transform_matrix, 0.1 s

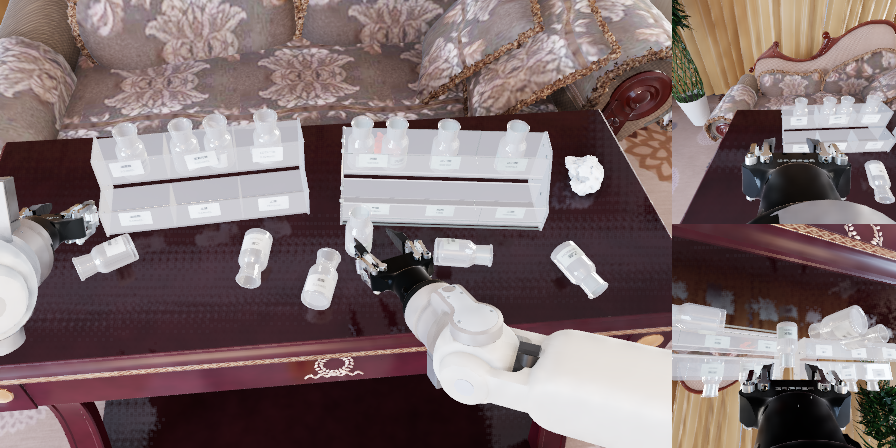R 611 -88 92, 88 31 -35, -34 94 0, 52. L 581 320 200, 85 7 -53, 9 -100 0, 54. Camera -3 -11 838, 65 -2 -76, -2 -100 1
right matrix: -0.324 -0.336 0.885 0.611 -0.120 0.942 0.313 -0.088 -0.938 -0.004 -0.345 0.092; gripper: 0.052
left matrix: 0.527 0.086 0.846 0.581 0.048 -0.996 0.072 0.320 0.849 0.002 -0.529 0.200; gripper: 0.054

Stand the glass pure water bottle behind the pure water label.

right matrix: -0.324 -0.331 0.886 0.641 -0.117 0.944 0.310 -0.079 -0.939 -0.003 -0.345 0.080; gripper: 0.053
left matrix: 0.526 0.087 0.846 0.581 0.048 -0.996 0.073 0.319 0.849 0.002 -0.528 0.200
